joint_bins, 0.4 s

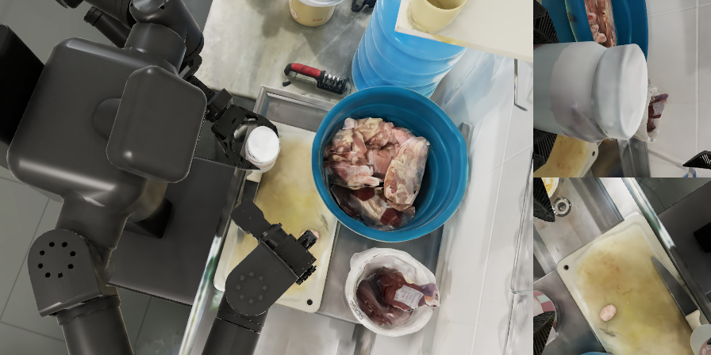R joints -95 -54 95 -139 2 26 85, 316 -119 270, 0 0 -100, 51 86 0, 95. L joints 70 21 -5 -136 0 -10 -1, 222 134 161, 87 -37 -33, -39 -92 -1, 76. Camera 300 -208 1314, -6 25 -97, 97 25 0

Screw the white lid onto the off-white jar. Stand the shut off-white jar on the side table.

128 128 128 128 128 128 128 254 149 125 139 139 140 96 149 154
